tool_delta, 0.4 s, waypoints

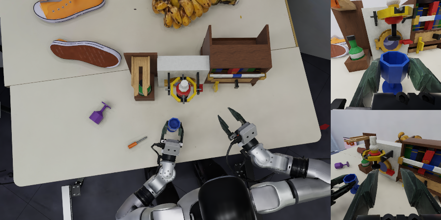R 192 901 167, -59 9 80, 81 0 59, 38. L 32 1007 153, 16 -1 99, 99 8 -15, 42. Camera 1106, 0 98 20, 100 0 0

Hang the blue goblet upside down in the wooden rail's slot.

R500500500500500500501 L526472512493509555485
